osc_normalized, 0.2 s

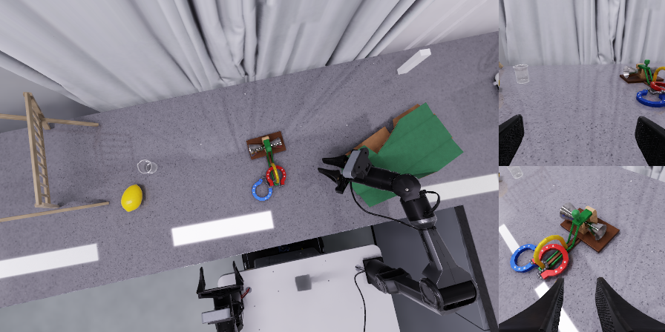R 439 -112 147, 40 69 -60, 74 -63 -24, 30. L 184 285 96, 100 -4 -4, -4 -100 -5, 100. Camera 430 129 867, 8 -1 -100, -20 -98 0

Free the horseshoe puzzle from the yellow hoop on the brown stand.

[0.010, -0.151, 0.053, 0.028, 0.034, -0.152, 0.40, 0.000, 0.000, 0.000, 0.000, 0.000, 0.000, -1.00]
